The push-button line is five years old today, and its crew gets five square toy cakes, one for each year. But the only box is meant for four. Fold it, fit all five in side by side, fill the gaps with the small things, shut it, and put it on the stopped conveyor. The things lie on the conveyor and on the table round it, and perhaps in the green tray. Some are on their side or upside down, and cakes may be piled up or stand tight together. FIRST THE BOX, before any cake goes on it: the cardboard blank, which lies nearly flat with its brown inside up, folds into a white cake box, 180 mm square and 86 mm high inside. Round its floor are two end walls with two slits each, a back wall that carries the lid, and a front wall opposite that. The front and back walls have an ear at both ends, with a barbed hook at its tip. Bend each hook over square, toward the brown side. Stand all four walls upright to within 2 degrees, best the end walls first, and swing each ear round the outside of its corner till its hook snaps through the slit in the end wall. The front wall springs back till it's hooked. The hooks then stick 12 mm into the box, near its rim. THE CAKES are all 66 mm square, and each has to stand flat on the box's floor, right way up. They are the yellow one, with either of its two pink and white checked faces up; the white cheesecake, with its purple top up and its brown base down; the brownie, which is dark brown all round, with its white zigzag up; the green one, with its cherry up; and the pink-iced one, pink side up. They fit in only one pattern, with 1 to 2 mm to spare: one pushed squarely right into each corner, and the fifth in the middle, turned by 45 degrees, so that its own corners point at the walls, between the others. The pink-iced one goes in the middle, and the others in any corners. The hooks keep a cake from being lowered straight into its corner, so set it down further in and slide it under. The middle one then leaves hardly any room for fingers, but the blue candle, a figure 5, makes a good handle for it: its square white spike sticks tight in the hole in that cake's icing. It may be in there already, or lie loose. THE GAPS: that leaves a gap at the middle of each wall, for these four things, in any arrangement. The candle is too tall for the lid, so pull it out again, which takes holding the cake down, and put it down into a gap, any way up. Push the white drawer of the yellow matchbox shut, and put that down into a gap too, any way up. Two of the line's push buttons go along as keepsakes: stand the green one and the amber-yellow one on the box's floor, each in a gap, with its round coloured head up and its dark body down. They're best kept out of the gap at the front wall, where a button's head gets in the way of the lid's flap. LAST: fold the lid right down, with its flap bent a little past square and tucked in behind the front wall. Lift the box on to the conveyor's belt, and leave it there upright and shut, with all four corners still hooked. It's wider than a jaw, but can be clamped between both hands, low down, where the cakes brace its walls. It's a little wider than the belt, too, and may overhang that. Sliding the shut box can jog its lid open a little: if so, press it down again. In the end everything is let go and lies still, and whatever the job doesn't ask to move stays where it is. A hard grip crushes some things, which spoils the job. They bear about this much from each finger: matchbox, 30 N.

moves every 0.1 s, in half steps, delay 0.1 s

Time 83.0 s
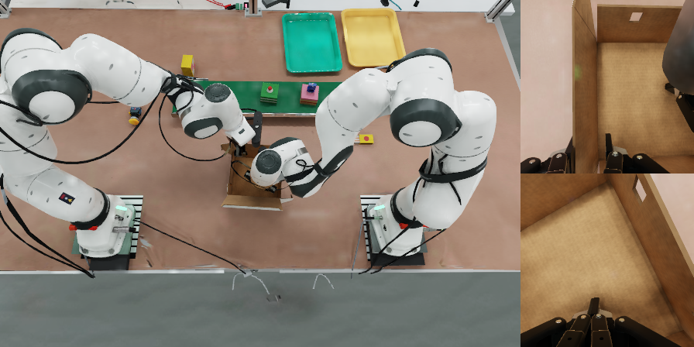C571 R498780338494599512586512451000e577628339 L483766369518598497495498400026e392623344

R504516490 L470482491510498502494
R504516490 L470482495508500502494
R504516490 L470482499506500502500
R504516490 L470484499506500502500
R504516490 L474484499
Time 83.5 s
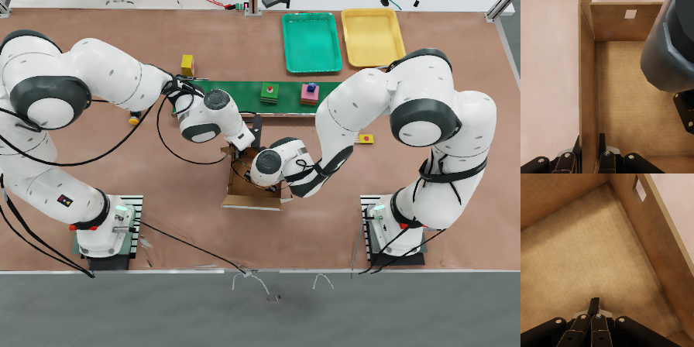C571 R498780338494599512586512451000e577628339 L482766368518598500495501400020e392621341

R504516490 L482484501
R504516490 L490488502
R504516490 L498494500
R504516490
R504516490 L506504498
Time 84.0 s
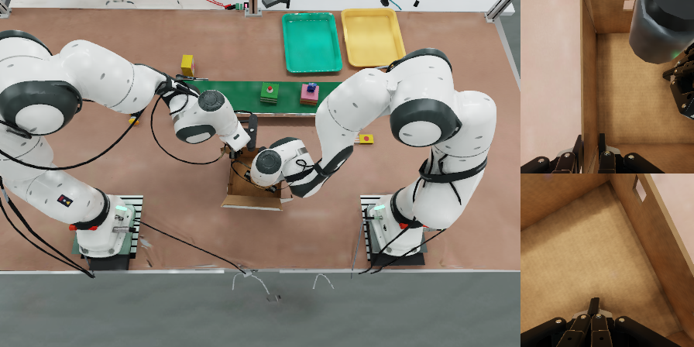C571 R498780338494599512586512451000e577628339 L479763368517598503495504400020e390619338

R504516490 L506506498
R504516490 L506506498
R504516490 L506506498
R504516490 L506506498
R504516490 L506506498
R504516490 L506506498
R504516490 L506506498
R504516490 L506506498
R504516490 L506506498
R504516490 L506506500
R504516490 L506504502
R504516490 L504502502
R504516490
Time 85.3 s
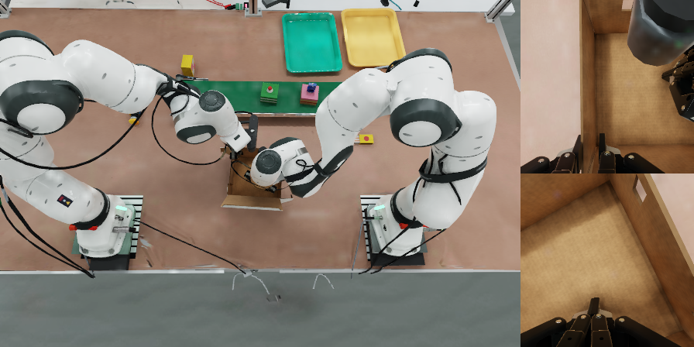C571 R498780338494599512586512451000e577628339 L479764367517598502495503400020e391619338

R504516490
R504516490
R504516490
R504516490
R504516490
R504516490
R504516490
R504516490
R504516490 L500496500500500500480
R504516490 L500496500500500500480
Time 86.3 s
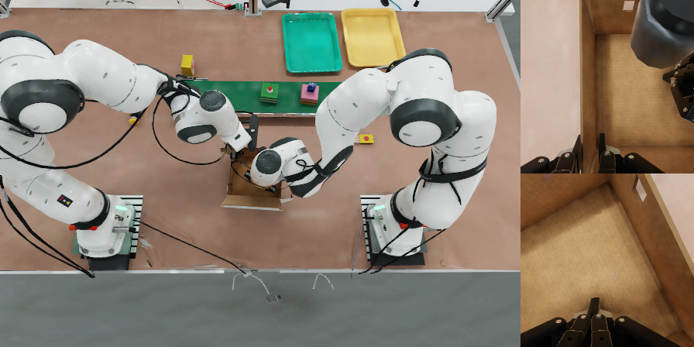C571 R498780338494599512586512451000e577628339 L480764368517598502495503400019e391619339

R504516490 L500496500500500500481
R504516490 L498498500
R504516490
R504516490
R504516490
R504516490
R504516490
R504516490
R506500494498502500500 L498502500
R506484498498506500500 L498506500
R506470502498510502500 L498506500
